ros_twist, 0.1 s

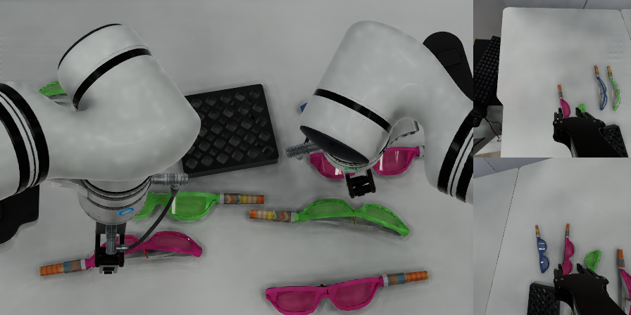R 431 -107 45, 29 -17 -94, -95 -12 -28, 44. L 369 156 67, 8 17 -98, 99 -8 6, 41. Camera 105 61 788, 42 -6 -91, -13 -99 0

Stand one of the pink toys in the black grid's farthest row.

right_twist: {linear: {x: 0.028, y: -0.010, z: -0.067}, angular: {x: 0.00, y: 0.00, z: 0.00}}
right_gripper: {position: 0.041}
left_twist: {linear: {x: 0.000, y: 0.000, z: 0.000}, angular: {x: 0.00, y: 0.00, z: 0.00}}
left_gripper: {position: 0.040}
